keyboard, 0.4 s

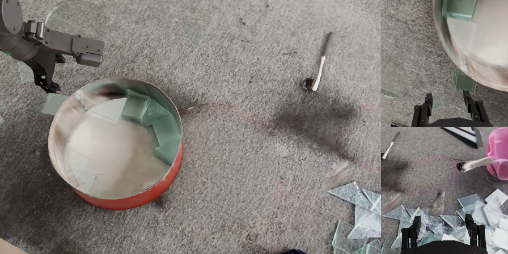R 452 679 148, 17 56 81, 98 2 -21, 72. L -271 708 458, 9 97 22, -6 23 -97, 53. Camera 826, 0 90 43, 100 0 0

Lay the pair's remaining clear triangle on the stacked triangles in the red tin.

L> a80 f52 w48 k9 e18 j6 z6
